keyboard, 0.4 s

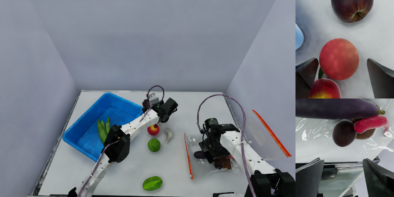R 341 764 277, 26 96 8, 91 -27 32, 66. L 26 790 559, -31 62 72, 90 -6 44, 87. Camera 864, -1 75 66, 100 1 0

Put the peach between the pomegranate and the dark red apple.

R> x1 L> a5 f25 w4 l1
